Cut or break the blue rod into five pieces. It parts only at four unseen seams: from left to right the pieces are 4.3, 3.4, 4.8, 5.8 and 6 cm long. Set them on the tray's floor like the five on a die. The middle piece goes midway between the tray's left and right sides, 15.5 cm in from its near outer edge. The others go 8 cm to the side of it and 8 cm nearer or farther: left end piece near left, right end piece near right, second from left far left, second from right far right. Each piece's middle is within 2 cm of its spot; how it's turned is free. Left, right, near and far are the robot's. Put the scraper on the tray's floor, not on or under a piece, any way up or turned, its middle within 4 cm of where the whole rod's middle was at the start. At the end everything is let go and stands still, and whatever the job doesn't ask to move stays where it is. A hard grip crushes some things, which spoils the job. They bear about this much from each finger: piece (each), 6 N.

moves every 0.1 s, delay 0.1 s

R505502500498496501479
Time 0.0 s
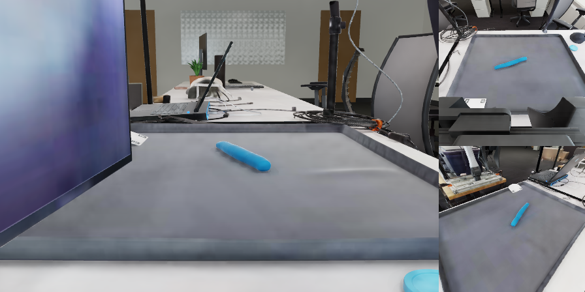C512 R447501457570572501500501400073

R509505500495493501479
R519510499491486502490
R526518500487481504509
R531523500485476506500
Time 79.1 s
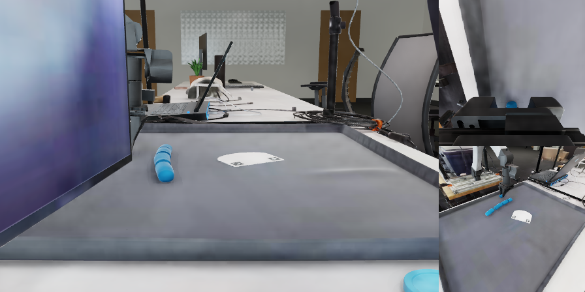C512 R453551464495600496600505503020

R513489497500501491500
R513492497500501491500
R513493497500501492500
R514493497500501492500
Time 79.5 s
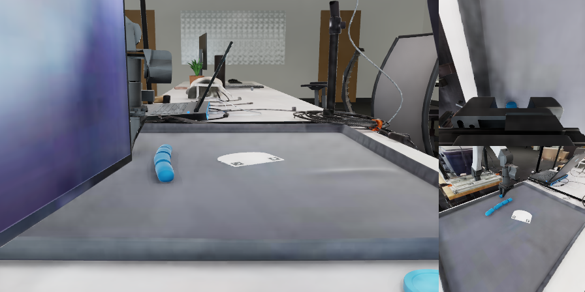C512 R453551464496600497600504503020

R513493497500501492500
R513493497500501492500
R513493497500501492500
R513493497500501492500
R513493497500501493500
R513493497500501493500
R513493497500501493500
R513493497500501493524
R513493497500501493524
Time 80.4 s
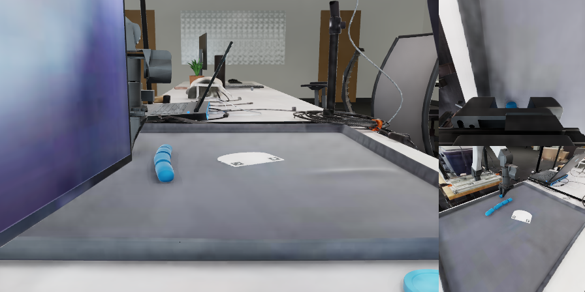C512 R452551464496600497600504503025

R517493497500501491515
R524494498500501488500
R524494498500501488500
R524494498500501488500
R524482498500501487500
R524470497500501486500
R525456497500501487509
R525441498500500488509
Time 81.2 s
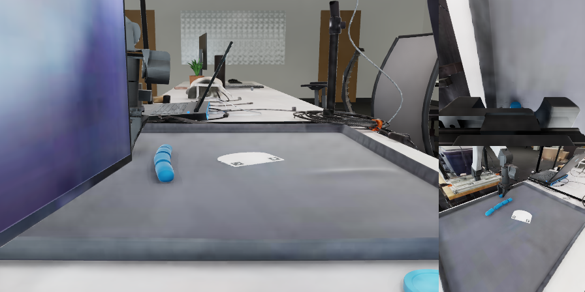C512 R450551464493600497600507503046

R537439499500500489505
R541447498499499492500
R537463496499499495500
R528485494
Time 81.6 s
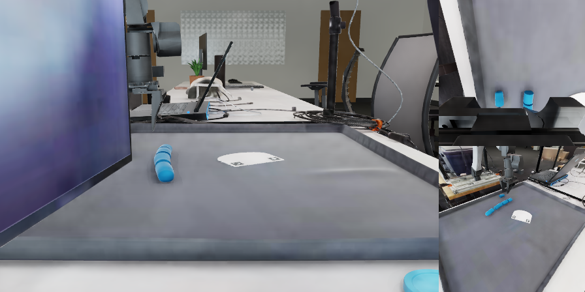C512 R462538466503600499600497504052

R517496493497500503500
R515495494497500503500
R515490495
R515485495
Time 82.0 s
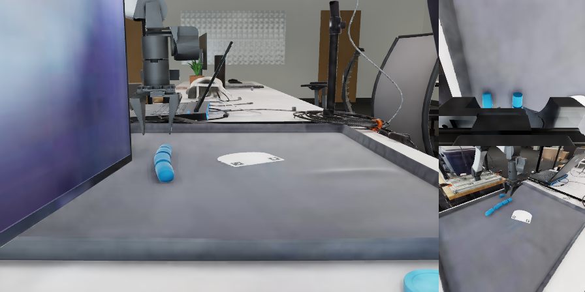C512 R470540466501600499600499505052

R509483494
R505487494
R501490493
R502493493
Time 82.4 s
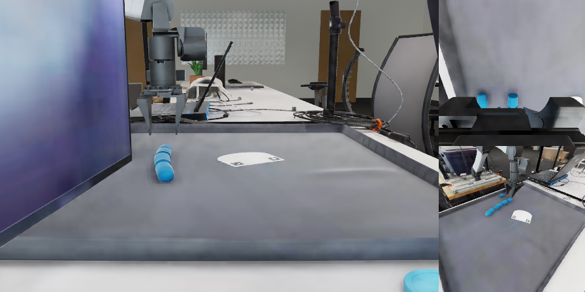C512 R474540467501600499600499505052

R502496493
R502499493
R502500493
R505497493498500497500
R507494494499500496500
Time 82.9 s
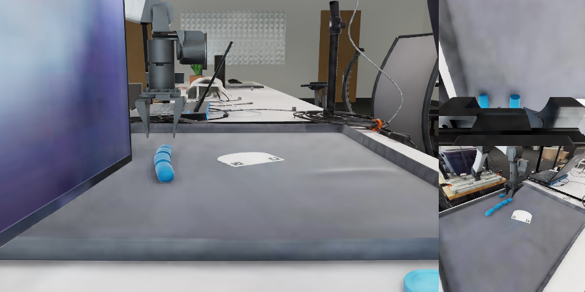C512 R472542467499600498600501505052

R508492494499500495500
R507492494498500496500
R506491494498501496500
R506491495499501496500
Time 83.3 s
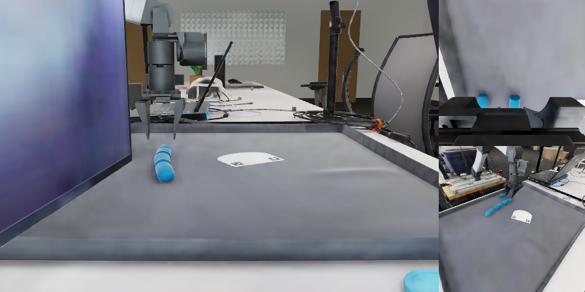C512 R473543466500600498600501506052

R506491496499501496500
R505491497499500497500
R504491498
R503492499
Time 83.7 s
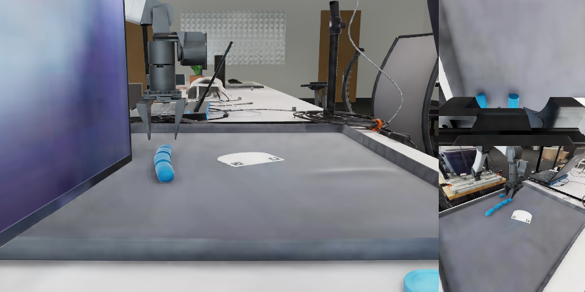C512 R473542465501600498600500505052

R503492500
R503492500
R502493501
R501494501
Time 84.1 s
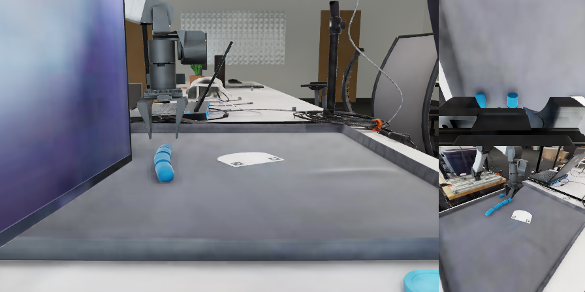C512 R474542465502600497600498505052

R499496501
R499496501
R498497501
R498497500
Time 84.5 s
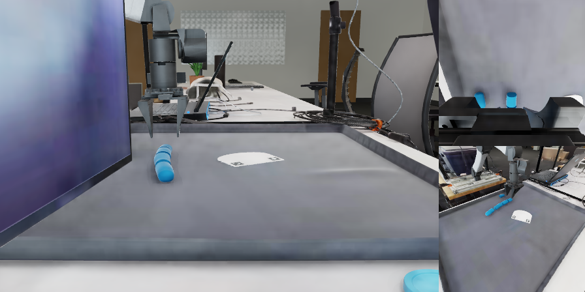C512 R475541465503600498600498505052

R498497500
R498497501
R498498501
R498499500
R498501500
R498501500
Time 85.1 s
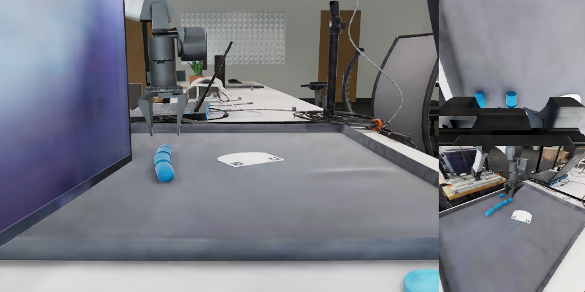C512 R475540465503600498600497505052

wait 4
R500506500
R501512499500501500500
R502521499500502500500
R503529499
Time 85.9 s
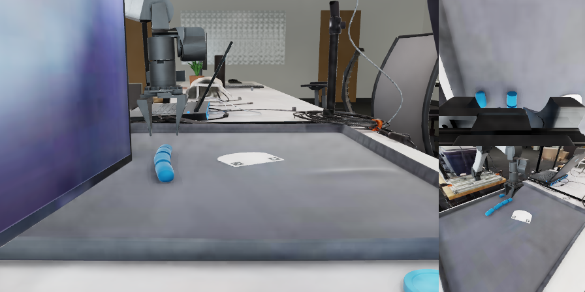C512 R474541465502600498600498505052

R503531499
R504530499500503499500
R504526499500503499500
R503523499
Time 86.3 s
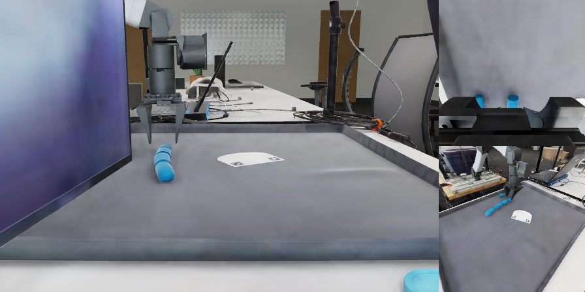C512 R474545465502600497600498505052

R503520499
R502519498
R501517498
R501517498
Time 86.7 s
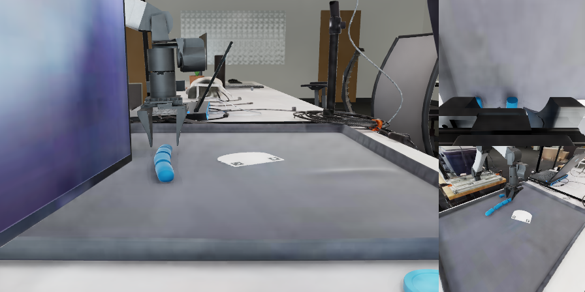C512 R475546465503600498600497505052

R500517498
R500517498
R499515498500502501470
R499513498500502501470
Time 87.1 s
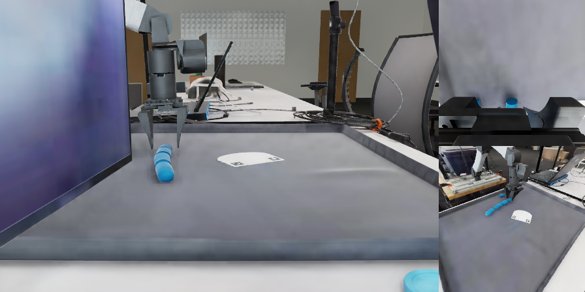C512 R475547465504600498600496505046

R500510498500502501483
R500508499
R500507499
R499507499
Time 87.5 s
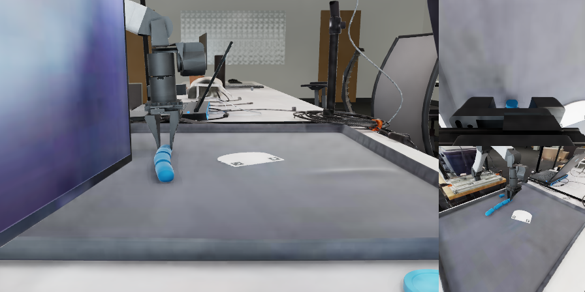C512 R475548465504600498600496503022

R499506499
R499504499
R499495500
R499485500
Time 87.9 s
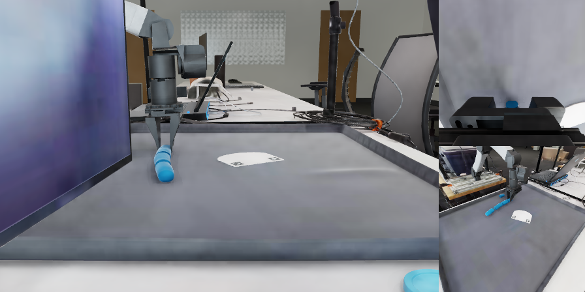C512 R475550465504600498600496503022

R499472500
R500460500
R514460498500499496500
R526465497500499493500
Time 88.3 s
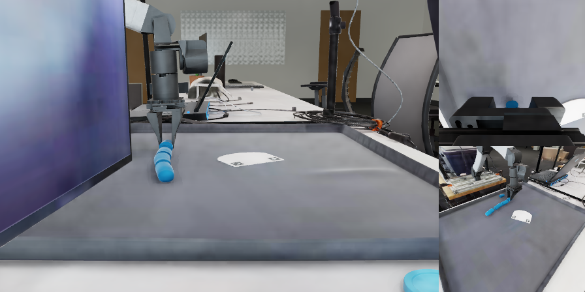C512 R477546465505600498600495503022

R520478497500499495500
R522489497499499496500
R524492497499498496500
R530490498499497494500
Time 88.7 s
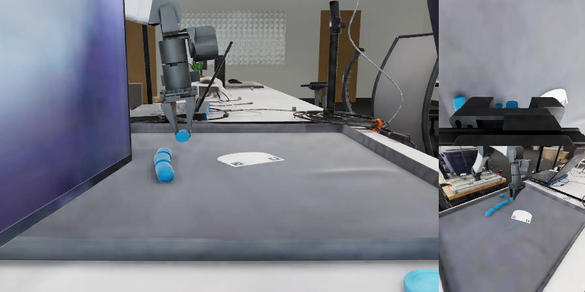C512 R486542464513599499599487501022

R526492498499497495500
R518495498499497498500
R509495499499497501500
R501498500499496503500
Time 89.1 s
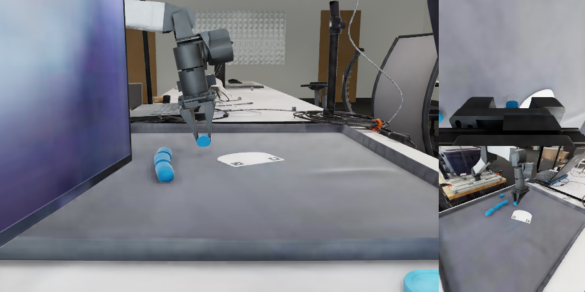C512 R497544463519598499598481499022

R495499501498496504500
R493497501499496504500
R495494501499496502500
R497491502499496501500
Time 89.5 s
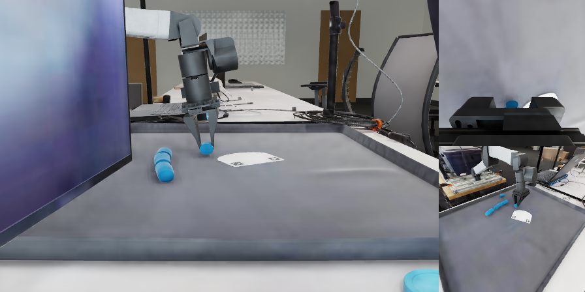C512 R498548463517599499599483499022

R497491502499496500500
R497494502499496500500
R497496502499496500500
R498493502499496500500
